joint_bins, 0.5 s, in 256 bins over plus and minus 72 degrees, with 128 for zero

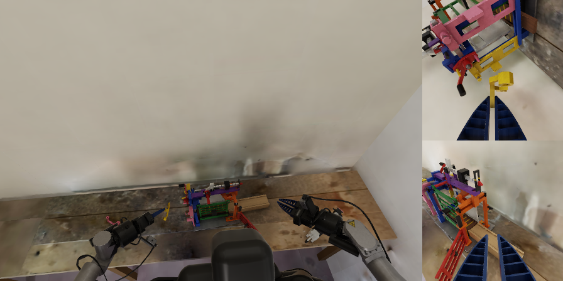R joints 66 -76 -58 -129 16 -36 4, 329 -280 270, 67 67 -32, 70 -71 0, 12. L joints 31 85 18 -115 166 34 -53, 381 266 199, 61 -73 -31, 19 51 -84, 6. Camera -65 41 1203, 65 -4 -76, -9 -100 -3

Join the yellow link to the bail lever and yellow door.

128 128 128 128 128 128 128 29 98 112 106 122 131 101 88 0
